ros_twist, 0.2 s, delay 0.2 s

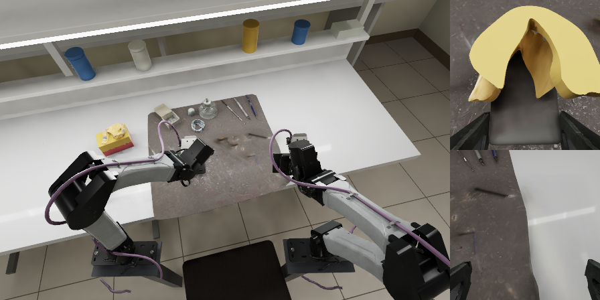R 287 -240 125, 77 1 -64, 1 -100 0, 89. L 306 112 71, 62 7 -79, 7 -100 -4, 54. Camera -150 -22 861, 54 1 -84, -1 -100 -2

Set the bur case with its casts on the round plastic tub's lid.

right_twist: {linear: {x: 0.000, y: 0.000, z: 0.000}, angular: {x: 0.00, y: 0.00, z: 0.00}}
right_gripper: {position: 0.090}
left_twist: {linear: {x: -0.035, y: 0.235, z: 0.002}, angular: {x: -0.02, y: 0.00, z: 0.08}}
left_gripper: {position: 0.013}
